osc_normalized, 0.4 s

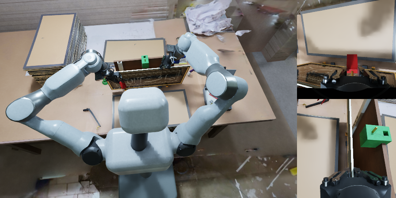R 503 -162 316, 17 41 -89, 98 1 20, 10. L 425 89 315, 13 -40 -91, 6 92 -39, 28. Camera -193 -37 1215, 47 -3 -88, -9 -100 -1

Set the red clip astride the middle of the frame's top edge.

[0.000, 0.000, 0.000, 0.000, 0.000, 0.000, 1.00, 0.159, -0.403, 0.312, 0.075, -0.441, -0.076, 1.00]
